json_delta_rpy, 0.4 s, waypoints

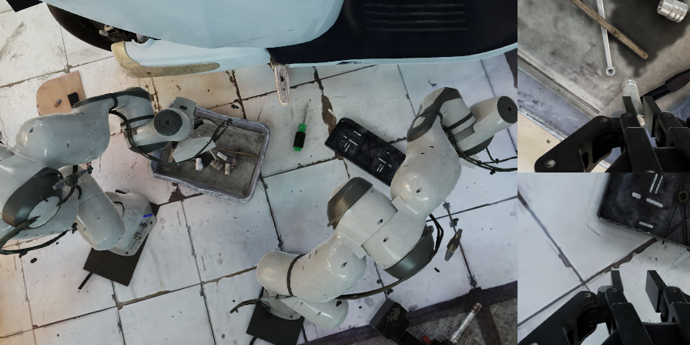R 558 -547 136, -4 18 -98, -7 98 18, 30. L 334 209 75, 16 13 -98, -71 70 -2, 16. Camera 118 -171 1338, 13 8 -99, 35 -94 -3

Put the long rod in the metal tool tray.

{"right": {"position": {"x": 0.1, "y": -0.1, "z": 0.0}, "rotation": {"roll": -0.2, "pitch": 0.0, "yaw": 0.5}, "grip": 0.35}, "left": {"position": {"x": -10.4, "y": 3.7, "z": -12.1}, "rotation": {"roll": 1.3, "pitch": 1.1, "yaw": 1.0}, "grip": 0.34}}
